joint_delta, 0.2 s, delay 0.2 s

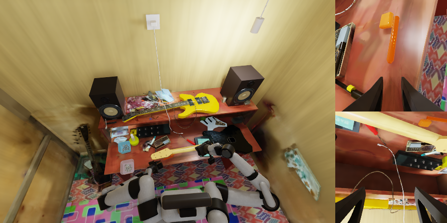R joints 42 93 89 -146 -38 -62 -31, 358 -185 310, 56 26 -78, -43 90 -1, 63. L joints -7 66 -56 -112 -3 -6 4, 355 117 29, 59 -61 -52, -80 -38 -47, 23. Camera -57 76 1228, 64 -4 -77, -6 -100 0

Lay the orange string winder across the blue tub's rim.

R500500500500500500500501 L532486542488488524478499
